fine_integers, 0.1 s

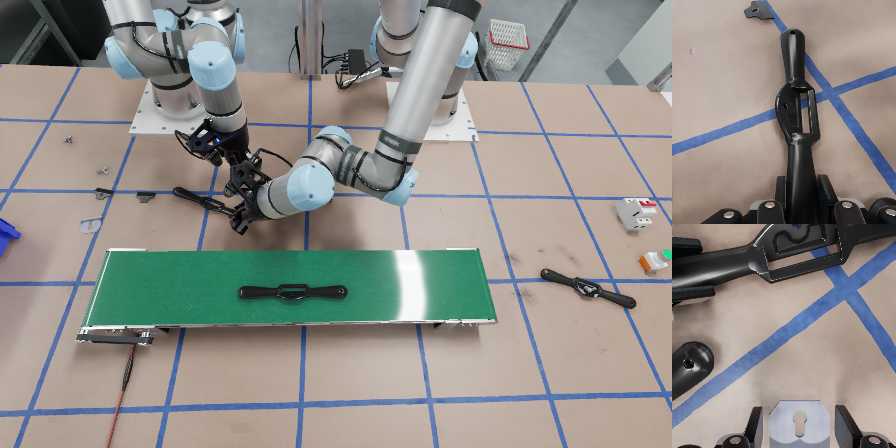R 263 -170 23, 0 0 -100, -61 -79 0, 50. L 379 -172 15, -28 -61 -74, -91 41 1, 25. Camera 808 13 706, -50 7 -86, 3 100 6
26312,-16952,2274,-29749,10075,12,4974,37943,-17173,1489,13470,-20775,5069,2467

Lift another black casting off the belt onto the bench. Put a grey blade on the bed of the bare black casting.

26207,-17046,1180,-29764,10059,22,4999,37950,-17165,1491,13460,-20798,5085,0
